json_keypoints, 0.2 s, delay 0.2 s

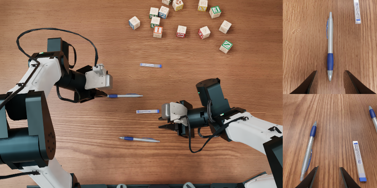R 212 -18 66, 0 84 -55, 100 -1 -2, 25. L 320 167 65, 1 -64 -77, -100 -2 0, 32. Camera 30 54 898, 32 -1 -95, -1 -100 0
{"right": {"points": [212.9, -117.7, 131.7, 190.0, -17.3, 66.2, 234.8, -17.8, 65.1]}, "left": {"points": [319.3, 244.6, 157.0, 294.5, 166.9, 65.2, 346.4, 168.0, 65.0]}}

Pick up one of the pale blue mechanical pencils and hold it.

{"right": {"points": [212.9, -117.7, 131.7, 190.6, -17.3, 66.2, 234.2, -17.7, 65.1]}, "left": {"points": [322.5, 221.3, 134.5, 297.0, 143.7, 42.8, 349.2, 144.9, 42.1]}}
